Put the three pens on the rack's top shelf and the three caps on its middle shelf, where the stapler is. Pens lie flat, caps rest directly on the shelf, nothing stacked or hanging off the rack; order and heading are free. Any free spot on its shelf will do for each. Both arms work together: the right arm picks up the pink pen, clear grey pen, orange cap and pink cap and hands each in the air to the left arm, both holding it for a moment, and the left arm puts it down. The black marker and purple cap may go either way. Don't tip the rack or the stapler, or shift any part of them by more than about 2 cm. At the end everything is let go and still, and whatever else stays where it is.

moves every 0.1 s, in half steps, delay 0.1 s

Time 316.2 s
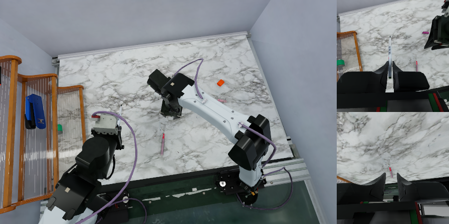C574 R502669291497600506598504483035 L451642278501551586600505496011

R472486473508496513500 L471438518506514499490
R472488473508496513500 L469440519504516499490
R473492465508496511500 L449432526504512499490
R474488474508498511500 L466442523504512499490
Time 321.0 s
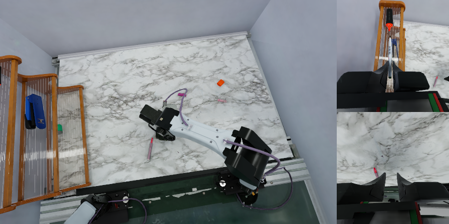C574 R496685271496600505600505492035 L371613274477552582596500528011

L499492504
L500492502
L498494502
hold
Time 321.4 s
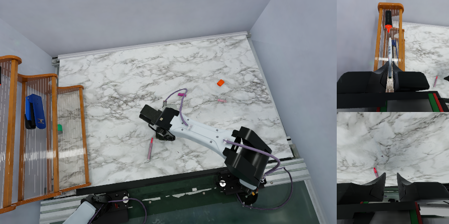C574 R496685271496600505600505492035 L371612274477550584597500526011

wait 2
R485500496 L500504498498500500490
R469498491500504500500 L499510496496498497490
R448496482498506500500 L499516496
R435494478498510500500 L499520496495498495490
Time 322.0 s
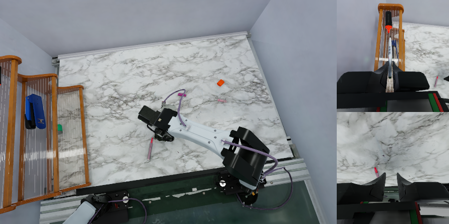C574 R493686269496600505600505493035 L370612274477550584597500526011

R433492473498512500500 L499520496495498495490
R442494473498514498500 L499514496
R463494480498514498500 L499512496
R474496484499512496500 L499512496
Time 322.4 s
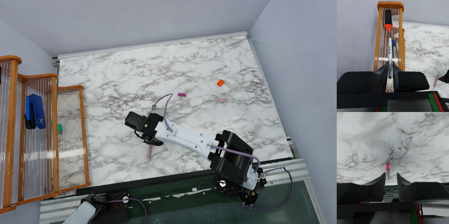C574 R482685265495600504599506490035 L371613274478551583597500526011

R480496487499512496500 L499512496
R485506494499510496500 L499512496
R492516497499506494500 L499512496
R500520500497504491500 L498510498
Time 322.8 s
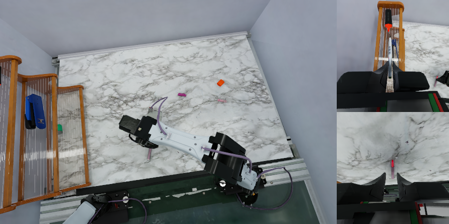C574 R479686263496600504599504486035 L371613274478551583597500526011

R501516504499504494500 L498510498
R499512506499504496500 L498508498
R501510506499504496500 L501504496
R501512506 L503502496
